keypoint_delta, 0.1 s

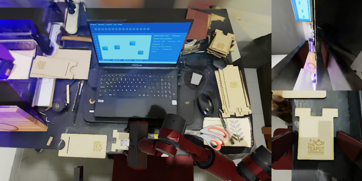R -80 704 -32, -47 88 3, 5 0 100, 84. L -288 720 -150, -6 1 100, 0 100 -1, 26. Camera 717, -6 96 27, 100 6 0

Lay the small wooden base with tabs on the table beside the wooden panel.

R502491500501499503500500494 L500500500500496500500505500
